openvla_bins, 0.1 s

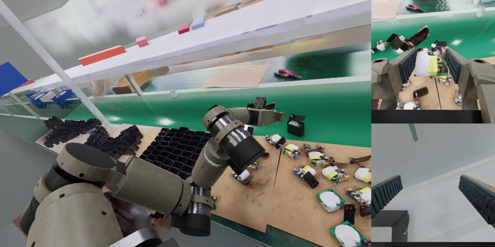R 718 623 161, 68 39 62, 57 26 -78, 76. L 283 -29 583, 71 -6 70, 70 17 -70, 41. Base. Head 55 50. Camera 619, -39 -72 -57

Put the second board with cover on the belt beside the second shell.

128 128 128 128 128 128 255 134 122 134 130 126 126 0 128 128 128 128 128
